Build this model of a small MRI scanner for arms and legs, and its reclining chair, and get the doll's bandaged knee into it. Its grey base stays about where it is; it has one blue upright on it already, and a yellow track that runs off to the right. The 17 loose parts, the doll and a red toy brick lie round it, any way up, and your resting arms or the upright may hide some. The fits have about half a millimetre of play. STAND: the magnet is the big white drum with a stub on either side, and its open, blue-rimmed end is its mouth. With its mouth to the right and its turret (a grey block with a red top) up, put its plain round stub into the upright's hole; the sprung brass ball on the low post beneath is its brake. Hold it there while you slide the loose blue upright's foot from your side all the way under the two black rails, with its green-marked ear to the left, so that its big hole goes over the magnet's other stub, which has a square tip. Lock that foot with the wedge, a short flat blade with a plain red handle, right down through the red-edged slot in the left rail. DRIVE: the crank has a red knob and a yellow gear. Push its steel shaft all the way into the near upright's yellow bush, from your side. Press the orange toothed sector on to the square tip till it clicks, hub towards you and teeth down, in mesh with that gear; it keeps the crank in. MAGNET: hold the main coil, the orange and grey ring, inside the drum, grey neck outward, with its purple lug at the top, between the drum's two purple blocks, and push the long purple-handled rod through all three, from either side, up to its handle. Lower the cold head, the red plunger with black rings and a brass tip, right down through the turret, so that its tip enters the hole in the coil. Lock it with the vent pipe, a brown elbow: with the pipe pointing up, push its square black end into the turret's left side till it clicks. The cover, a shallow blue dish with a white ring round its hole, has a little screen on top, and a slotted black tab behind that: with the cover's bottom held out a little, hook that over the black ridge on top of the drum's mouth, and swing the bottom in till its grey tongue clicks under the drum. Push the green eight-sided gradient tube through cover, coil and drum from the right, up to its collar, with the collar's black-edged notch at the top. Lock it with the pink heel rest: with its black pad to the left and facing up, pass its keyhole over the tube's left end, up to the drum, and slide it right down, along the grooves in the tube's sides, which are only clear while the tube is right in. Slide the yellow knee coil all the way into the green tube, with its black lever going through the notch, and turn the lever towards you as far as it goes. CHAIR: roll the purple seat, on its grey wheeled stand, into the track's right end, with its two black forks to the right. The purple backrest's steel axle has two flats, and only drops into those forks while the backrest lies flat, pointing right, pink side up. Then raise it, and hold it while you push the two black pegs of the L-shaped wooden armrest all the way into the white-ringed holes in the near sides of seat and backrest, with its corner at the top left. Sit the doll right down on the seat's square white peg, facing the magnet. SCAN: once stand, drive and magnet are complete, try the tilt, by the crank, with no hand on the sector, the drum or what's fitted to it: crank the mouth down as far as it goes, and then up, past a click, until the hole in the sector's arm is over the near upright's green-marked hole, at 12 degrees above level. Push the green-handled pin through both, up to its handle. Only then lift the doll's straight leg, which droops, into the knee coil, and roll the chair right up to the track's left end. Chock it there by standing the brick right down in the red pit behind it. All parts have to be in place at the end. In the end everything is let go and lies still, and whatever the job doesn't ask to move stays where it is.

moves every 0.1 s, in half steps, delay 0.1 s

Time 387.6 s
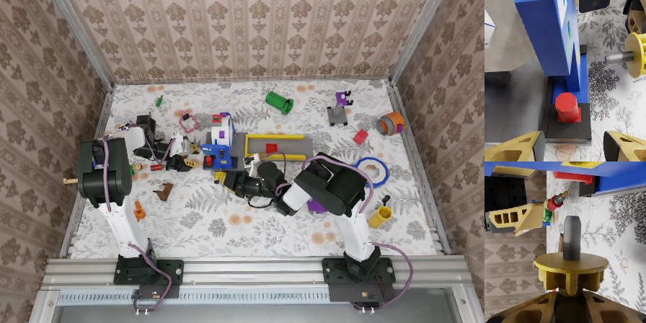C561 R474726356407525528527596503014 L456722377587550504499510401038

R512502535499510502490
R511504532498510499490
R510504520498508499490
R507506512498506499490
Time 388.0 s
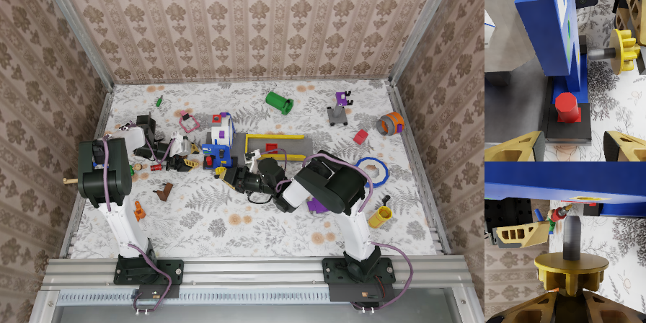C561 R475725360408524531526596504014 L456722377587550504499510401038

R506508510496506498490
R508508511496506498490
R508508511496506498490
R506508510496506498490
R506508507
